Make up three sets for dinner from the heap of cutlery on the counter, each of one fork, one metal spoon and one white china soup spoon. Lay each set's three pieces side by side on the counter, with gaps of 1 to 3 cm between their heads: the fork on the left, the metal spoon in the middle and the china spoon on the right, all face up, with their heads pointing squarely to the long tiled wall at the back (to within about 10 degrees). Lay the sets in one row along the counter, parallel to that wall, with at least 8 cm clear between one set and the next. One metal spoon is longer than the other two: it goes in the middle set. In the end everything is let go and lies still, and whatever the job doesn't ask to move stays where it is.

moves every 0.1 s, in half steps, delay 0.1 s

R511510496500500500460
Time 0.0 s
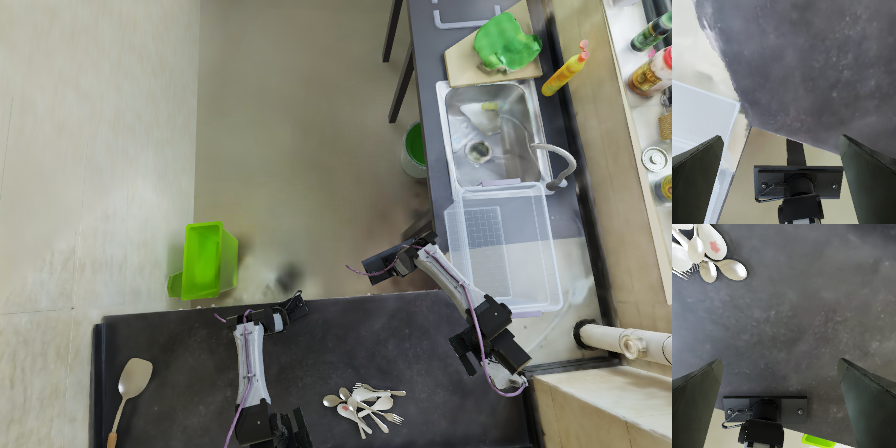C580 R468762157521587455409500458087 L594765213519588457409499458087

R521520494502502501460
R539538488502502501466
R553548483503506499487
R551548487504508500493
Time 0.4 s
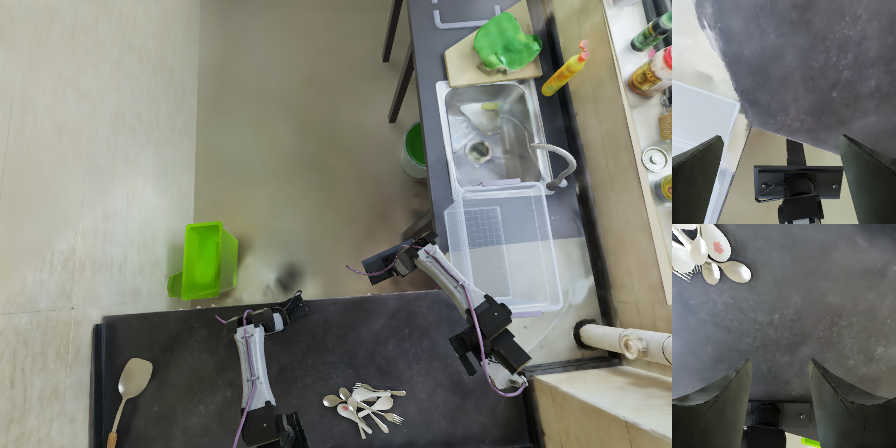C580 R474768156521587457410500456037 L594765213519588457409499458087

R551548487504510500500
R553552481504512502500
R559560480505512503500
R559562480507512503500
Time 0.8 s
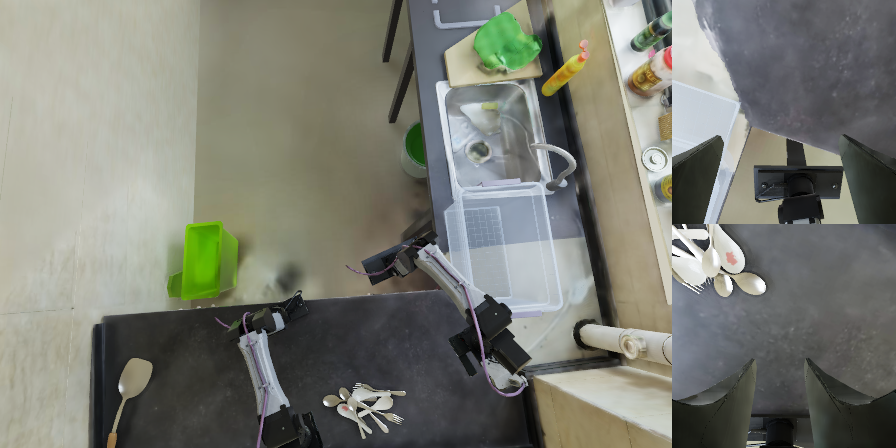C580 R482775154521588458410501457036 L594765213519588457409499458087

R559562480506512501500
R559560480504512500500
R558560481504512502500
R560562482505512503500
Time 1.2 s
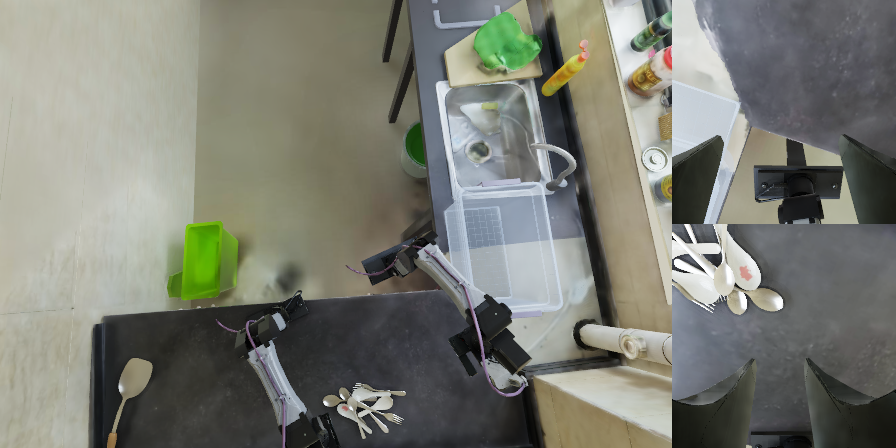C580 R493787150519590461408501460036 L594765213519588457409499458087

R560562482505512503500
R561564480505512503500
R561564480504512502500
R559562480504512502500
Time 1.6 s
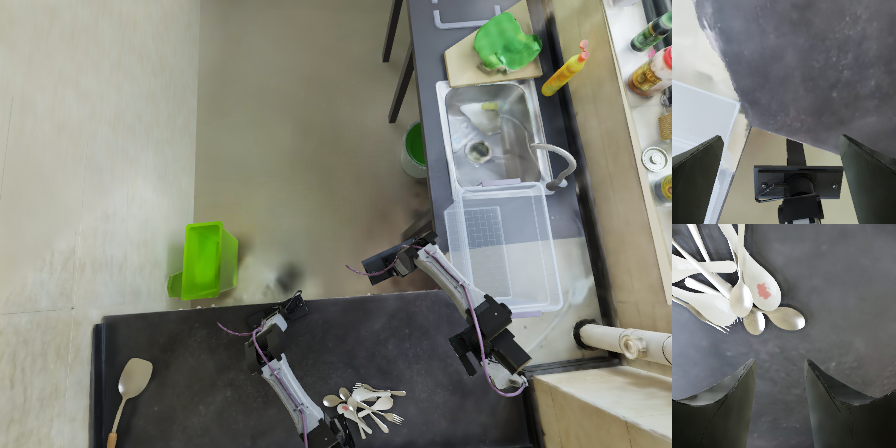C580 R502796148516591463408501462036 L594765213519588457409499458087

R539542488504510502500
R535534488502510501500
R537526483498508499500
R543524481496506498500
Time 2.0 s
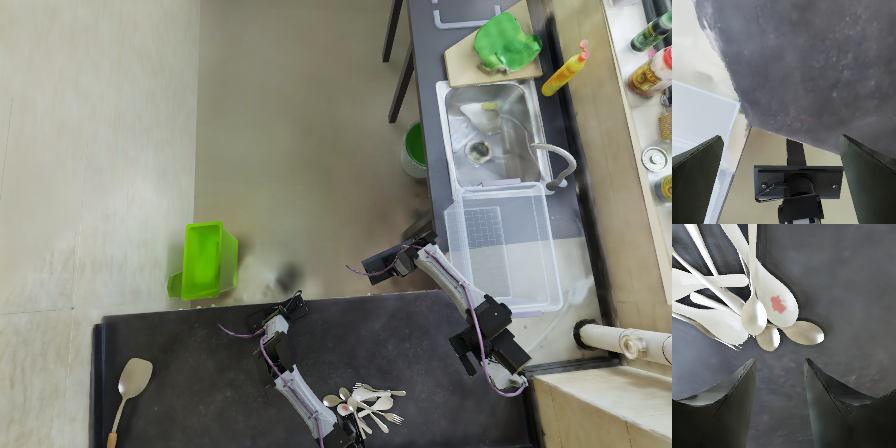C580 R508805147513593466406501465036 L594765213519588457409499458087

R540520482497506496500
R536510480495506496500
R532500480494506495500
R532496480494504495500
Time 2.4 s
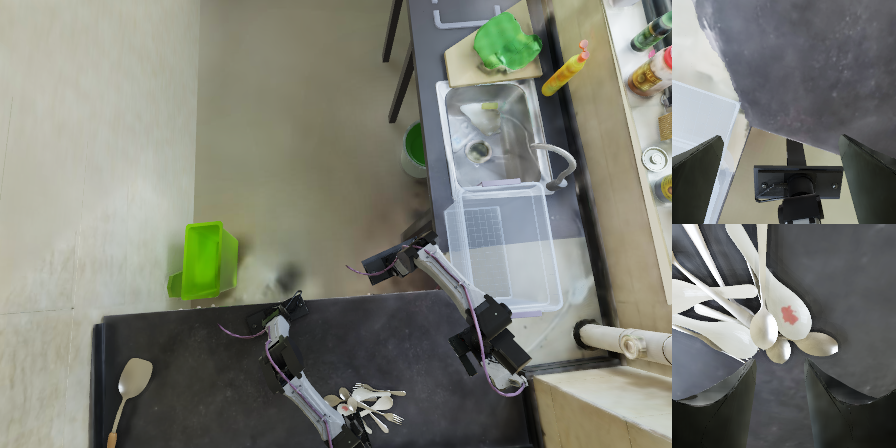C580 R512811146512594469406501466036 L594765213519588457409499458087

R529496481493504497500
R529498481493504497500
R529498481493504497500
R529498481493504497500
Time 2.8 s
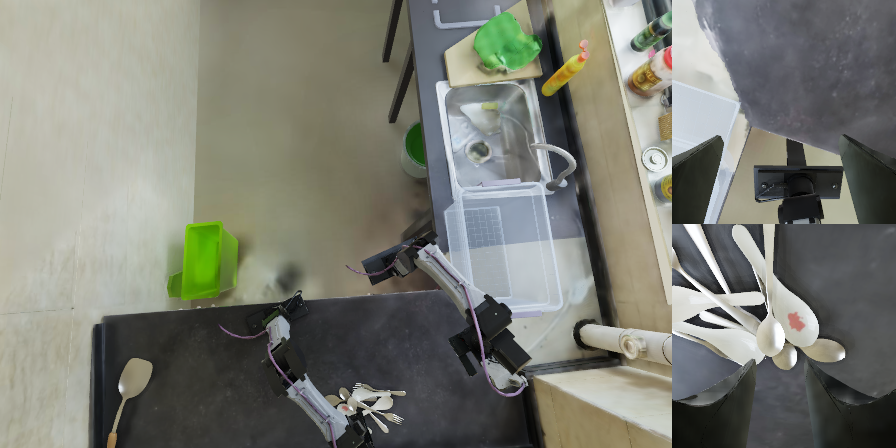C580 R514813145512594469406501467036 L594765213519588457409499458087

R525494481493504497500
R521490484494504495500
R519486483494504495500
R519486485493502497500
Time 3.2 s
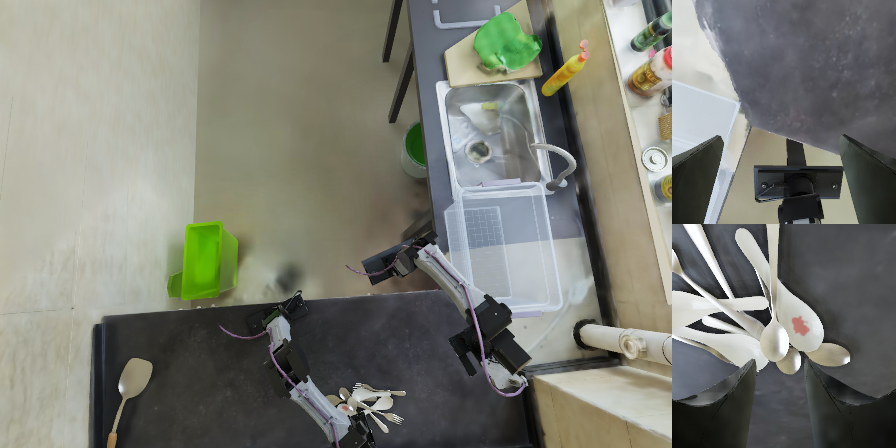C580 R515814145511594469406501467036 L594765213519588457409499458087

R519486485493502497500
R516488485493502497500
R512490488495502497500
R508494493
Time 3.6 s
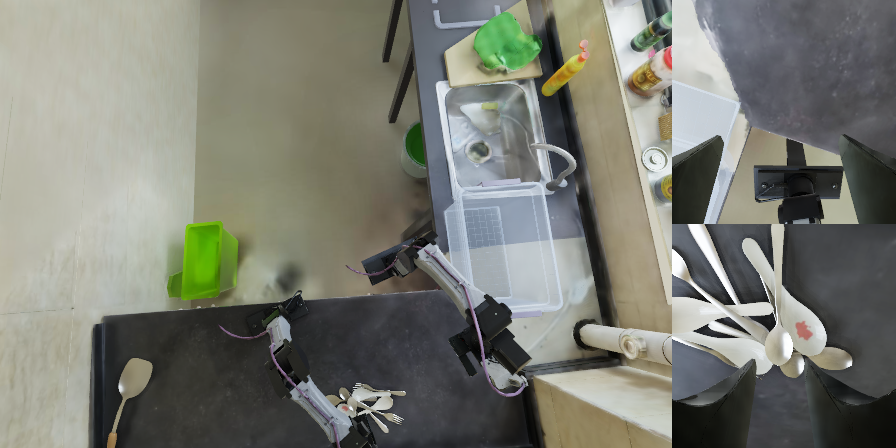C580 R517813144512594467405501468036 L594765213519588457409499458087

R504496495
hold
hold
hold
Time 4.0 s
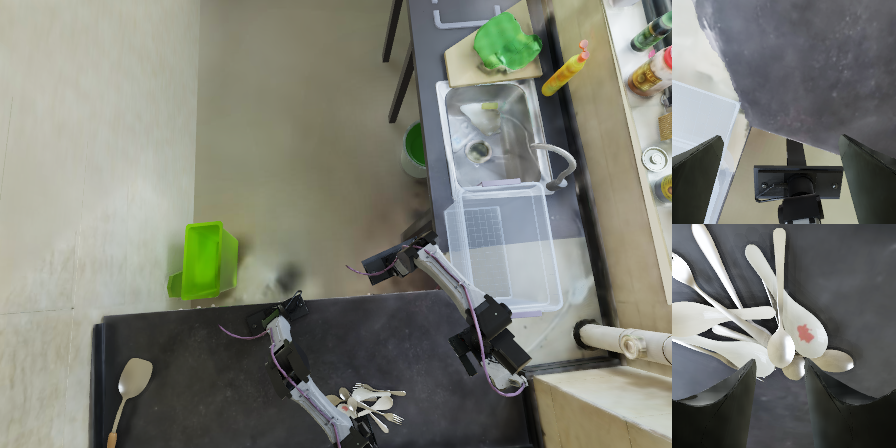C580 R518812143512593466405501468036 L594765213519588457409499458087

R501510498504500500500
R500520500510500503500
R500546500522500506500
R498564504532500507500
R498552508529500505500
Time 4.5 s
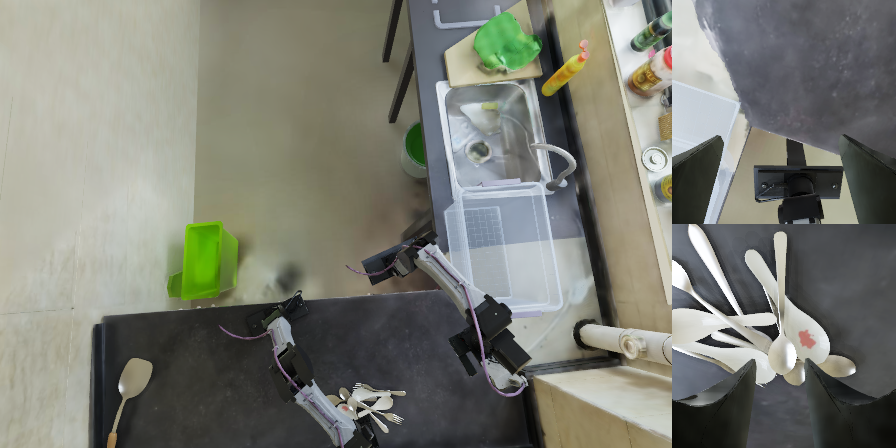C580 R519816142510595470405500468036 L594765213519588457409499458087

R497546507526500501500
R495534502521500499500
R496532500518502500500
R491536505515500501500
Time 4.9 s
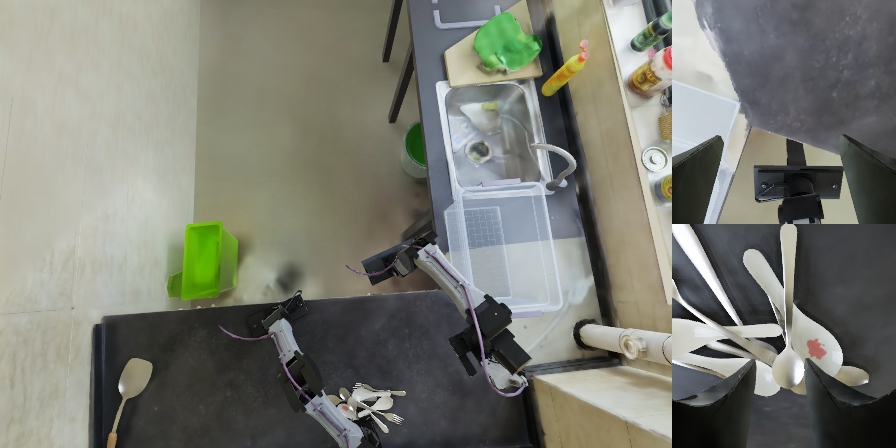C580 R520824142507598481405500468036 L594765213519588457409499458087

R490532506512500499500
R490524506510500498500
R488522507510500498500
R487528509511500501500
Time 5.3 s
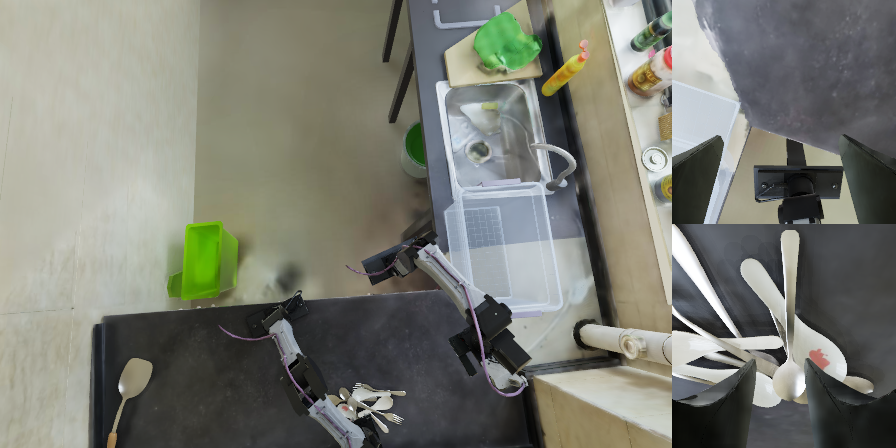C580 R521827142506598483405500468036 L594765213519588457409499458087

R484532510511500501500
R484534510511500501500
R482532514513500502500
R480530515512500503500
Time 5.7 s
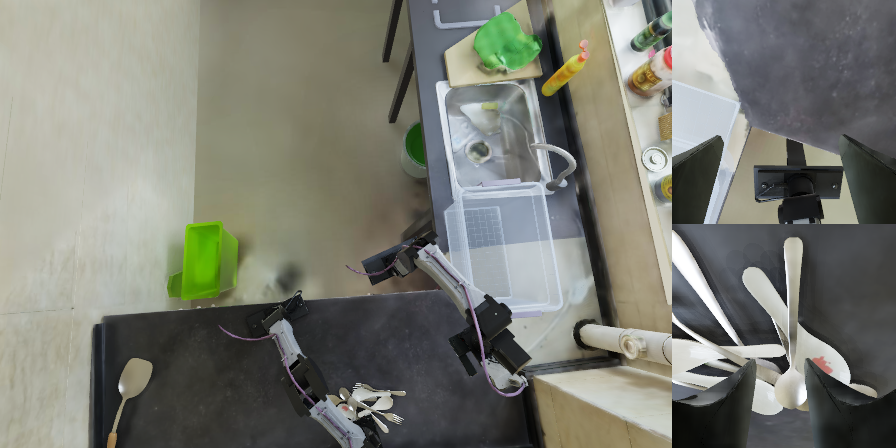C580 R521829141507598483405501468036 L594765213519588457409499458087

R480528515512500503500
R480524513510500503500
R482522514511500501500
R482520514511500501500
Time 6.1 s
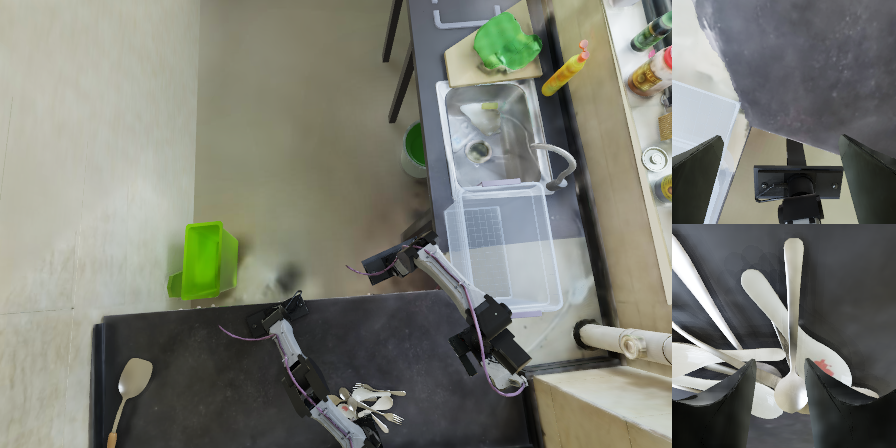C580 R521830142506598483405500468036 L594765213519588457409499458087

R481520515513500502500
R480520515510500503500
R483516512508500502500
R489510508506500501500
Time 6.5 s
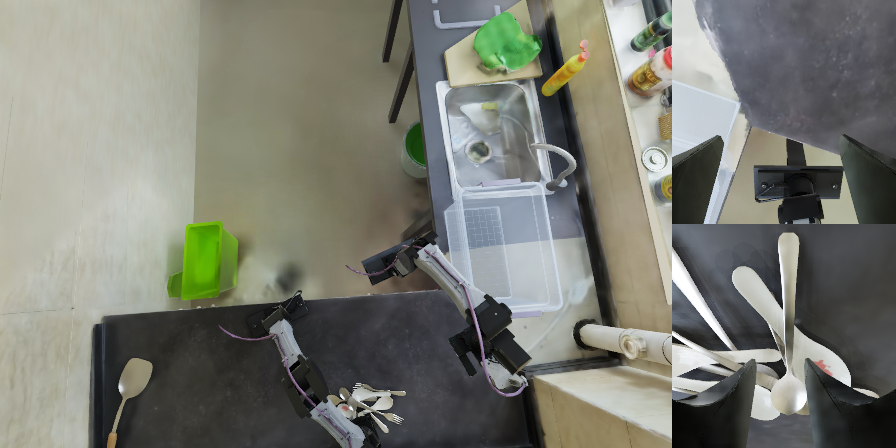C580 R520832143505599486405501469036 L594765213519588457409499458087

R496502503503500499464
R499500502502498501464
R499500502500498500483
R500500500500500500483
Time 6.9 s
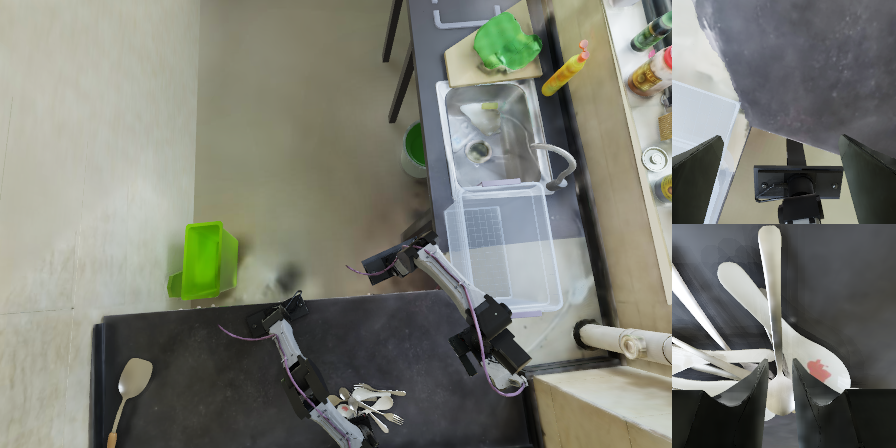C580 R519833143506599487405501469018 L594765213519588457409499458087

R500500500500500500483
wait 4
R500494500
R500490500
R497472501496500498490
R497456501494500495490
R499432497494500495490
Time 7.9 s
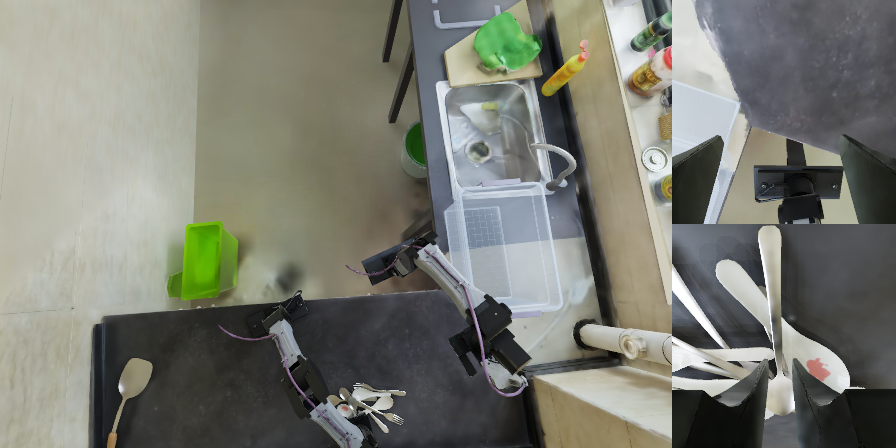C580 R519833143505599488405501468018 L594765213519588457409499458087

R499410497495500496490
R508404488494500495490
R517408475488500492490
R515432478488500492490
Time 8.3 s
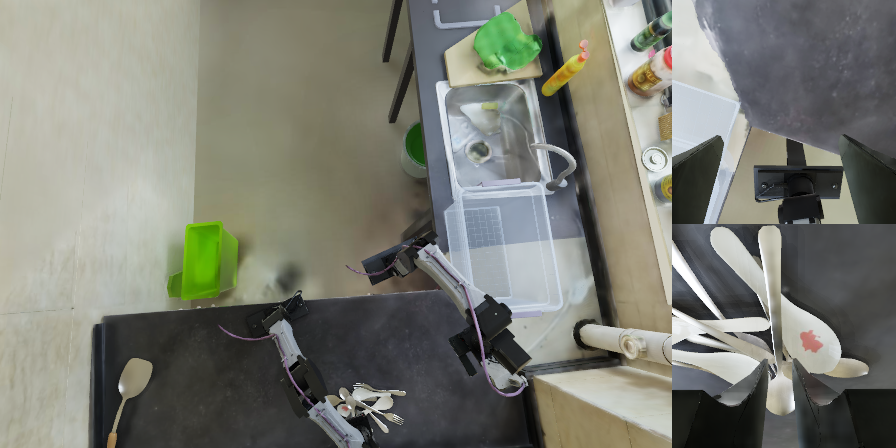C580 R517826145503600492405500468018 L594765213519588457409499458087

R510456485492500494490
R508470488494500495490
R508472488494500495490
R508474488494500495490
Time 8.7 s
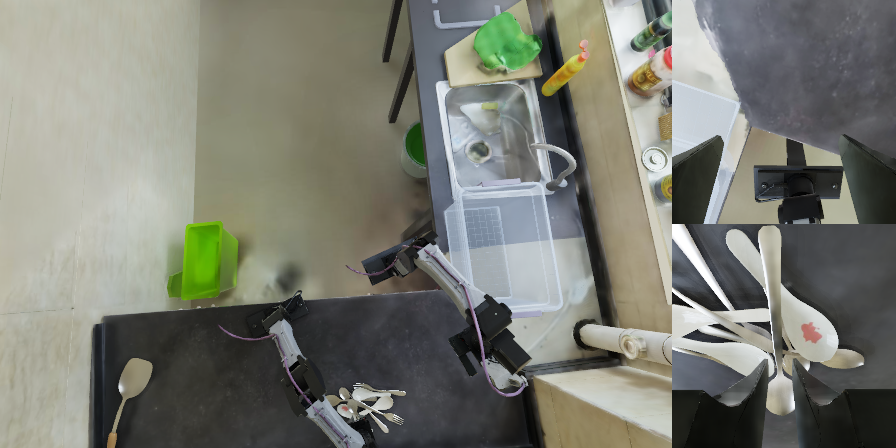C580 R518822144503599490405500468018 L594765213519588457409499458087

R505474489494500495490
R504478491495500496490
R503484495
R502486496
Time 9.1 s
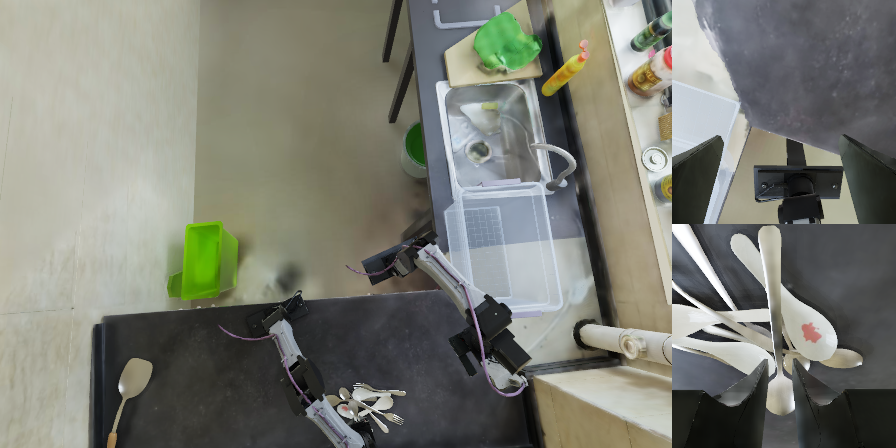C580 R518821143505599489405501468018 L594765213519588457409499458087

R503492499
R500492500
R500492500
R500494500
R500494500
R500494500
R500494500
R500494500
R500494500
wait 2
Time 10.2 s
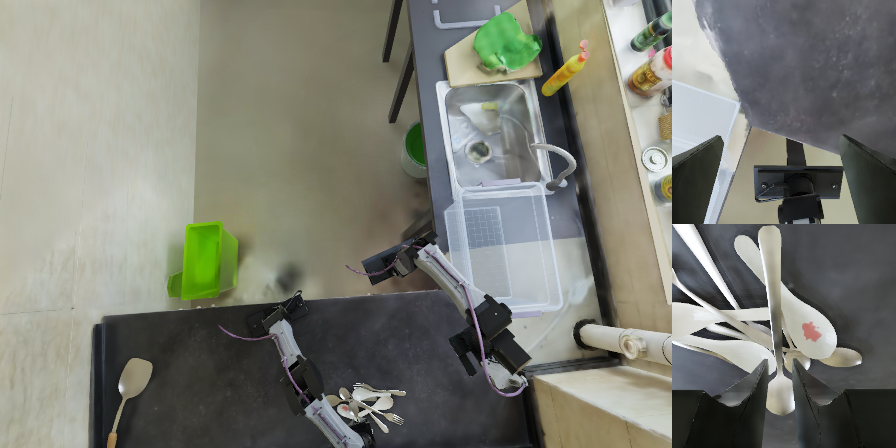C580 R519819143505599488405501468018 L594765213519588457409499458087

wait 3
R505502504499494502490
R507502508497490501490
R519504516497476501490
R528504525496464503490
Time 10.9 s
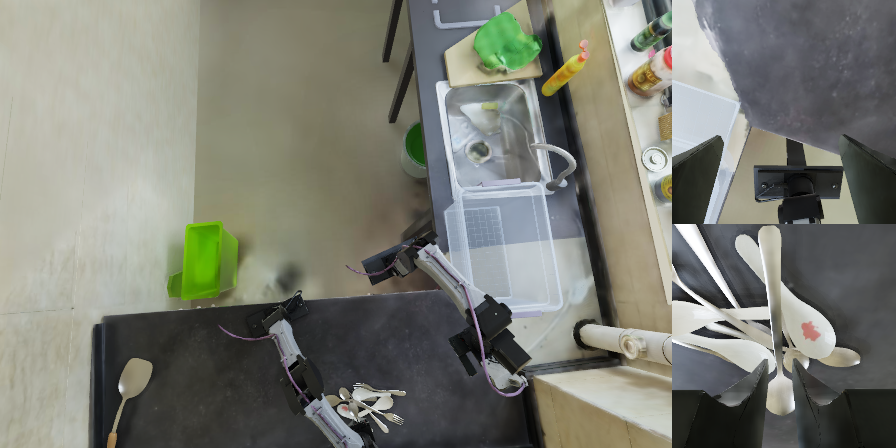C580 R518819143506599488406501467018 L594765213519588457409499458087

R537510534496452503490
R546512542496446503490
R545514544496444505490
R541514544496444505490
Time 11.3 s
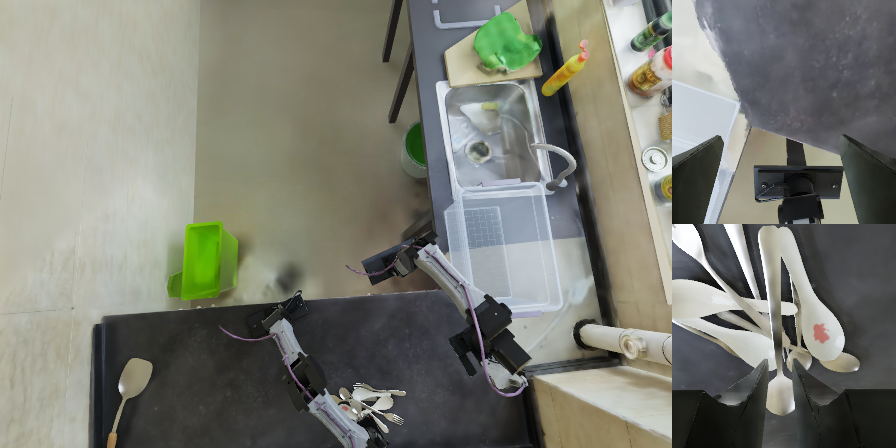C580 R524818147508599487417500445018 L594765213519588457409499458087

R537516542496444505490
R535518542496444505490
R537518542496442503490
R536518544498442504490
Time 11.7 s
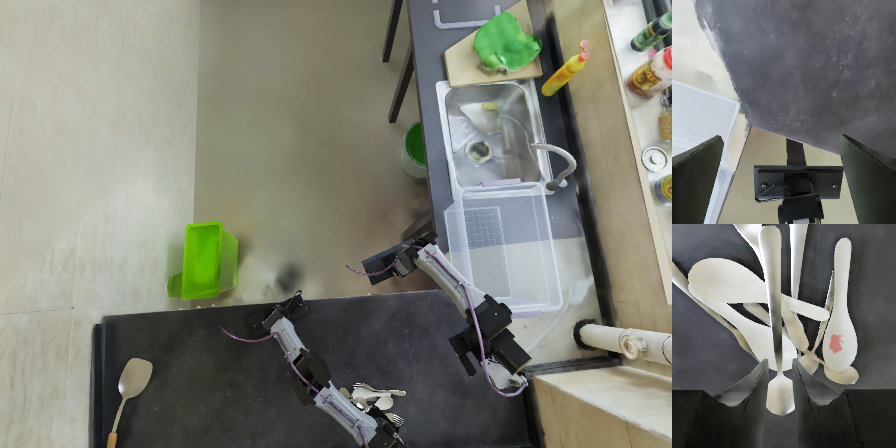C580 R530819152512598486435497424018 L594765213519588457409499458087

R537518547498442504490
R538518545496442503490
R538518545496442503490
R537518547496442503490
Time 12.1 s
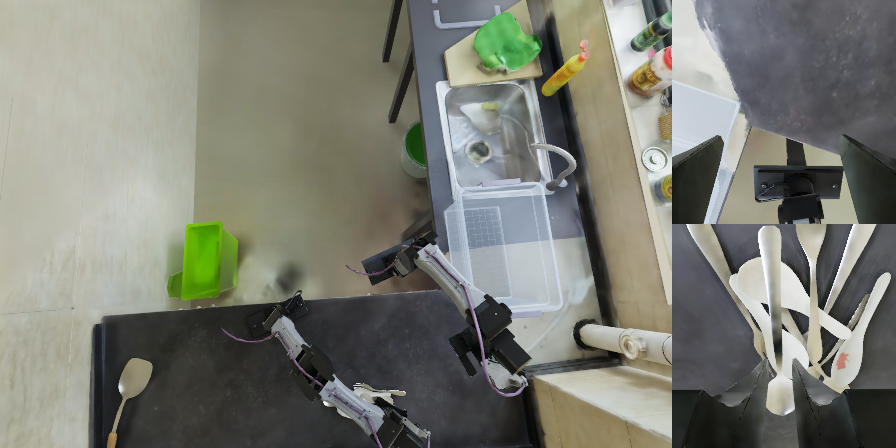C580 R536819156515598488455495411017 L594765213519588457409499458087

R537518547496442503490
R537518547496442503490
R537518547497442501490
R538520545497442501490
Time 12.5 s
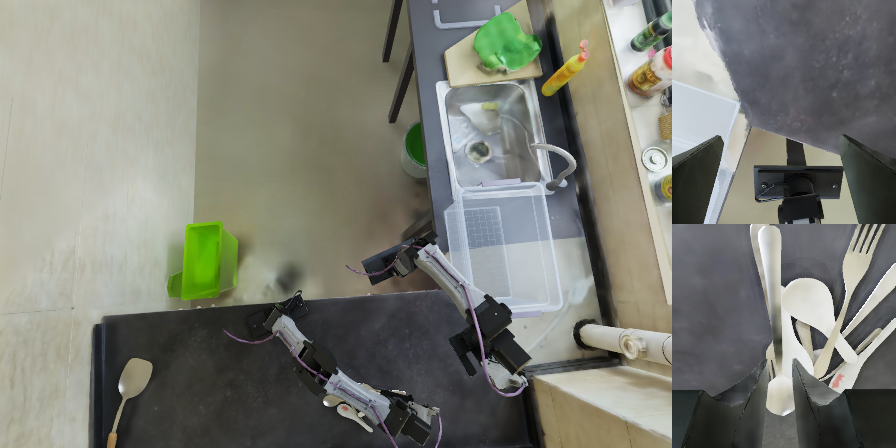C580 R542819162518598489481493402017 L594765213519588457409499458087

R537520547497442501490
R539520548497442501490
R538522550497442501490
R539524548497442501490
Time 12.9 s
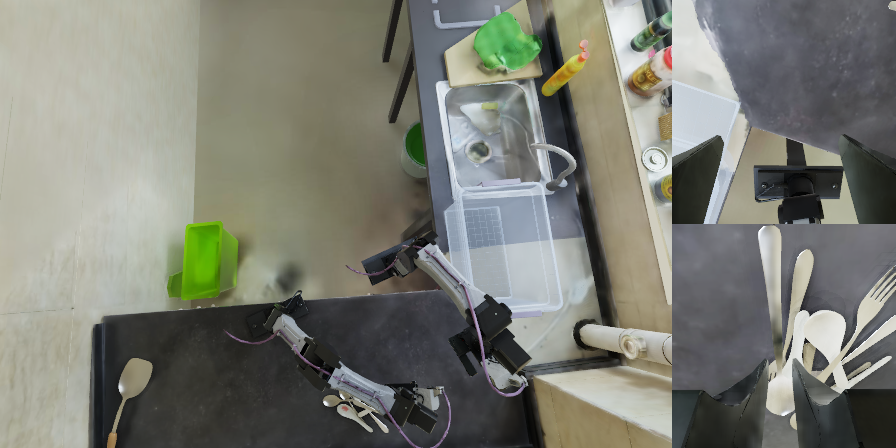C580 R548819167522597492508490401017 L594765213519588457409499458087

R539524548498440499490
R541526549500440500490
R541528549499440502490
R543528550499442502490
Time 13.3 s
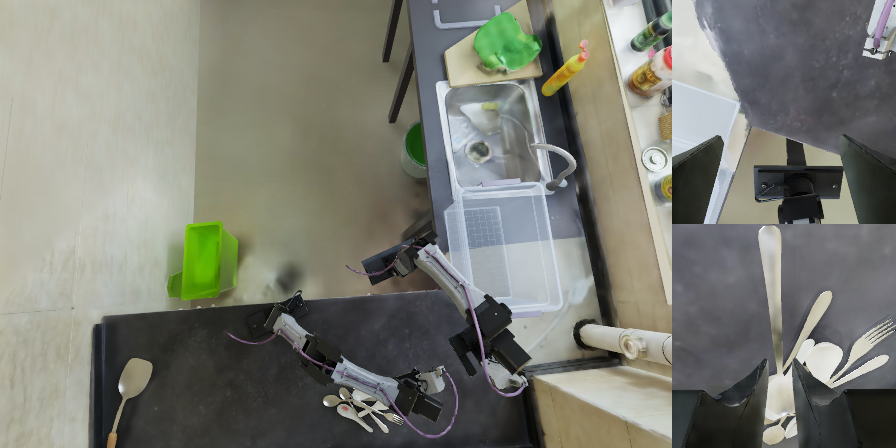C580 R553819172525597496535487407017 L594765213519588457409499458087

R545530549498440499490
R547534549500440500490
R545538549500440500490
R550540549502440501490
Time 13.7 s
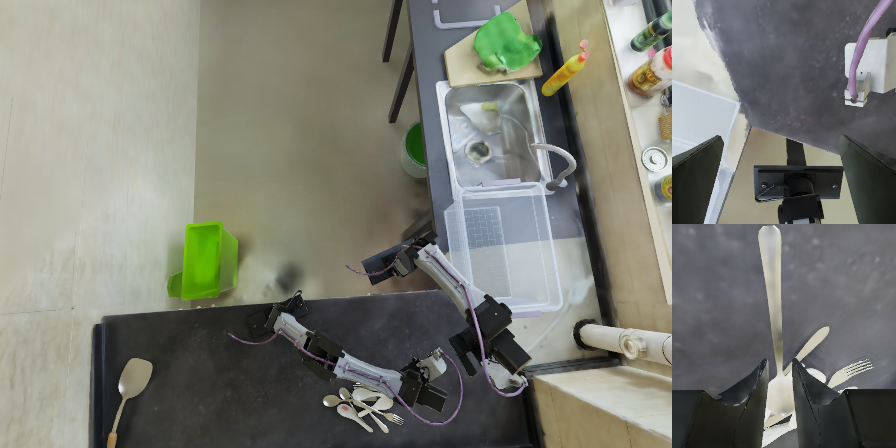C580 R559818178529596502561483423017 L594765213519588457409499458087

R547544549501440503490
R546548551503440504490
R543548554503440504490
R543546554503440504490
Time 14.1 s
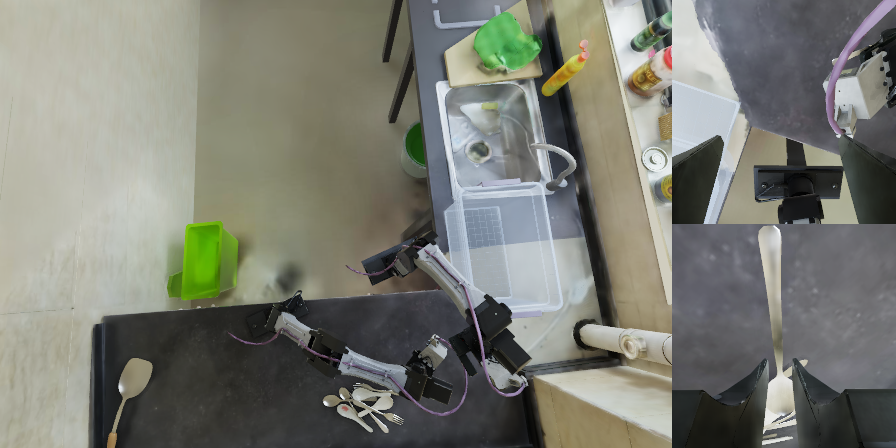C580 R565818182529595507578481440017 L594765213519588457409499458087

R543546554503440504490
R545546555503440504490
R545548555504440502490
R545550555504440502490
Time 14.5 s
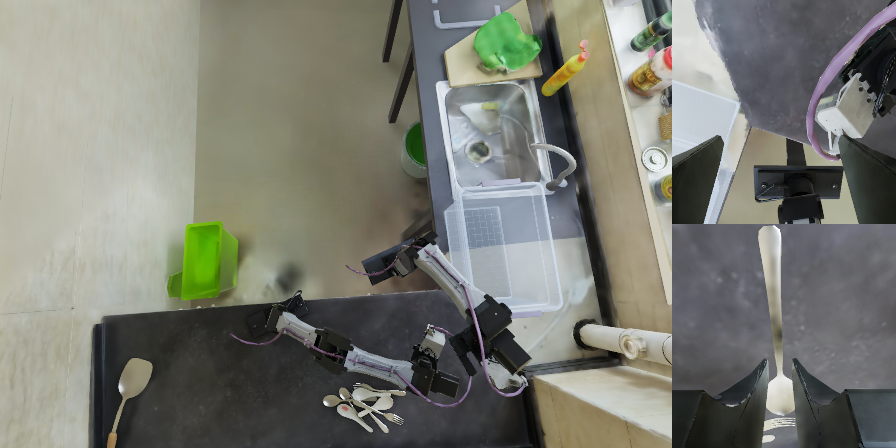C580 R571818188528595514591479464017 L594765213519588457409499458087

R542550556504440502490
R542552556504442502490
R536564551505450504490
R528572543505460507490
